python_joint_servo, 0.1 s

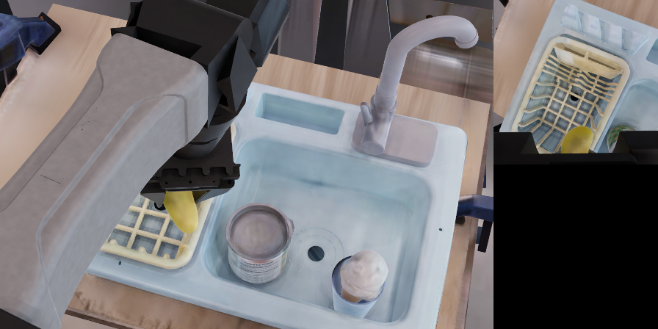R joints -9 103 97 -73 -19 -31, 342 -18 136, 23 30 -93, 42 -89 -18, 28. Camera 35 -179 748, 50 15 -85, 29 -96 0
arm.servo_j([-0.155, 1.803, 1.702, -1.275, -0.336, -0.538])
arm.gripper.move(0.028)

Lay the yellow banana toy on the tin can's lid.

arm.servo_j([-0.259, 1.865, 1.770, -1.321, -0.341, -0.601])
arm.gripper.move(0.025)
